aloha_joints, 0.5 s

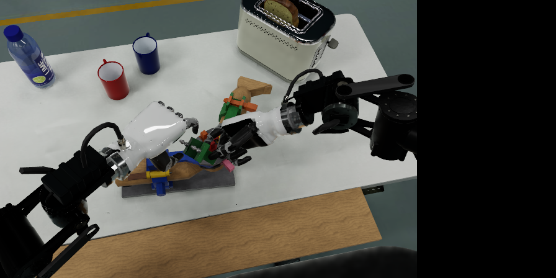R joints 84 -35 -1 78 11 27 -27, 376 -16 262, -23 96 16, 64 28 -71, 19, tips -58 127 175, -65 171 193, -64 126 142, -82 132 131, -102 138 120. L joints -50 33 -45 -107 108 -26 9, 408 18 258, -1 -54 -84, 66 -63 40, 45, tips 19 118 184, 20 198 193, 28 136 142, 50 141 136, 71 145 129. Camera 98 30 867, 46 -8 -89, -17 -99 0
[-0.870, 0.573, -0.784, -1.865, 1.888, -0.448, 0.149, 0.49, 0.019, 0.118, 0.184, 0.020, 0.198, 0.193, 0.028, 0.136, 0.142, 0.050, 0.141, 0.136, 0.071, 0.145, 0.129, 1.472, -0.611, -0.021, 1.370, 0.188, 0.473, -0.476, 0.21, -0.058, 0.127, 0.175, -0.065, 0.171, 0.193, -0.064, 0.126, 0.142, -0.082, 0.132, 0.131, -0.102, 0.138, 0.120]

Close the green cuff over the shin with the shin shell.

[-0.849, 0.556, -0.771, -1.862, 1.904, -0.429, 0.162, 0.06, 0.019, 0.120, 0.183, 0.021, 0.192, 0.193, 0.028, 0.136, 0.142, 0.050, 0.141, 0.136, 0.071, 0.145, 0.129, 1.472, -0.611, -0.021, 1.369, 0.189, 0.473, -0.476, 0.00, -0.058, 0.127, 0.175, -0.065, 0.171, 0.193, -0.064, 0.126, 0.142, -0.082, 0.132, 0.131, -0.102, 0.138, 0.120]
